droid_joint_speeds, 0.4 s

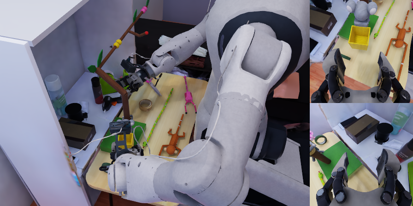R joints -59 -49 19 -85 -41 -2 -1, 484 -26 152, 63 71 -33, 74 -68 -4, 64. L joints 73 -20 -24 -93 56 -26 19, 336 249 159, 36 -76 -54, -90 -43 0, 75. Camera 53 802 957, 22 -69 -69, -95 -30 0

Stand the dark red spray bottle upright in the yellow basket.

[-0.11, -0.16, 0.12, -0.09, 0.04, 0.80, 0.18, 0.49, 0.20, 0.06, 0.03, -0.01, -0.03, 0.28, 0.31, 0.40]
